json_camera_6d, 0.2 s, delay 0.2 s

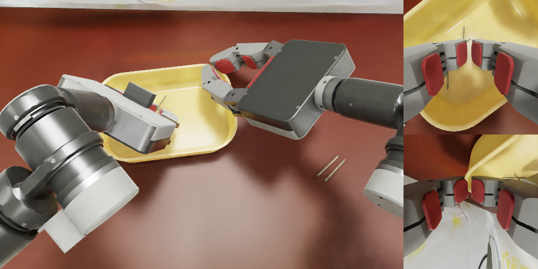R 18 -120 774, -57 -24 79, -63 74 -23, 9. L -83 -37 779, 15 -4 99, 86 50 -11, 17. Camera 769, 3 -27 -96
{"right": {"position": [0.018, -0.120, 0.774], "rotation": [0.531, 0.625, 0.572, -0.630, 0.743, -0.227], "gripper": 0.009}, "left": {"position": [-0.083, -0.037, 0.779], "rotation": [0.486, -0.866, -0.114, 0.860, 0.498, -0.110], "gripper": 0.017}}

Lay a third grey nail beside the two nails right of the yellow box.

{"right": {"position": [0.018, -0.120, 0.773], "rotation": [0.532, 0.624, 0.572, -0.630, 0.744, -0.225], "gripper": 0.009}, "left": {"position": [-0.088, -0.038, 0.780], "rotation": [0.482, -0.856, -0.186, 0.856, 0.506, -0.110], "gripper": 0.017}}
